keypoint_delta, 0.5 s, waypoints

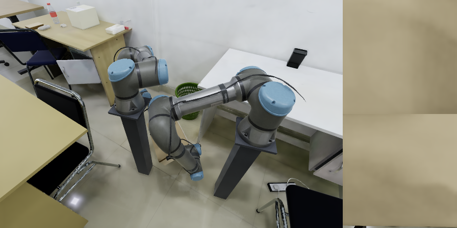R 34 1143 660, 3 88 47, 92 -21 34, 88. L -108 1174 1071, 49 77 -41, -87 38 -32, 88. Camera 1314, 0 72 70, 100 0 0

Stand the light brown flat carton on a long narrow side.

R482488475531504511521487496 L518497484512497497508480486
